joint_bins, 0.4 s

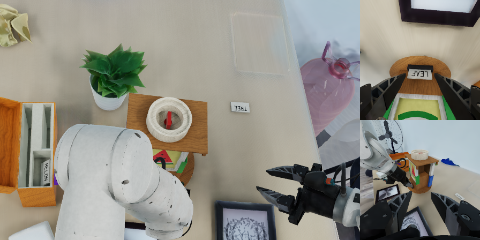R joints -138 -31 134 -128 47 26 46, 337 -218 233, 50 71 -50, 82 -57 0, 45. L joints 153 97 -118 -111 -1 27 -25, 404 5 61, 51 -6 -86, 8 100 -3, 67. Camera 11 193 1170, 45 -21 -87, -9 -98 19

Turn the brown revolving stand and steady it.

128 128 128 128 128 128 128 148 121 121 122 119 122 130 127 215
